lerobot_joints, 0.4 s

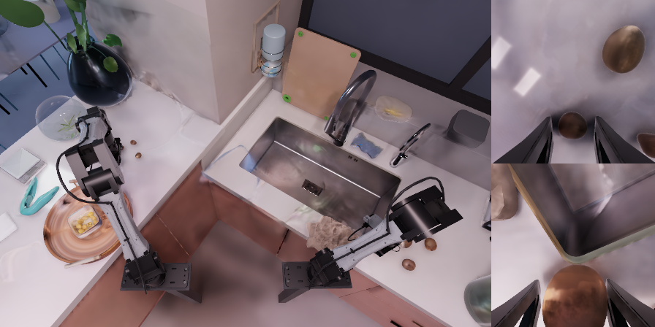R joints -66 127 53 -17 0 -96, 121 -528 -120, -1 0 -100, 49 -87 -1, 58. L joints 25 137 110 -62 -8 -74, 412 465 15, -3 13 -99, 99 15 -1, 38. Camera -135 -20 968, 49 -1 -87, -1 -100 1
{"right_j1.pos": -66.4, "right_j2.pos": 126.9, "right_j3.pos": 53.3, "right_j4.pos": -16.7, "right_j5.pos": 0.3, "right_j6.pos": -95.8, "right_grip.pos": 59, "left_j1.pos": 24.9, "left_j2.pos": 136.5, "left_j3.pos": 109.9, "left_j4.pos": -61.9, "left_j5.pos": -7.7, "left_j6.pos": -73.8, "left_grip.pos": 38}

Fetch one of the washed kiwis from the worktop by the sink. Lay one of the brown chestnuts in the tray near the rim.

{"right_j1.pos": -66.4, "right_j2.pos": 127.2, "right_j3.pos": 53.1, "right_j4.pos": -16.2, "right_j5.pos": 0.3, "right_j6.pos": -95.8, "right_grip.pos": 45, "left_j1.pos": 24.9, "left_j2.pos": 136.3, "left_j3.pos": 109.5, "left_j4.pos": -61.4, "left_j5.pos": -7.5, "left_j6.pos": -73.4, "left_grip.pos": 24}
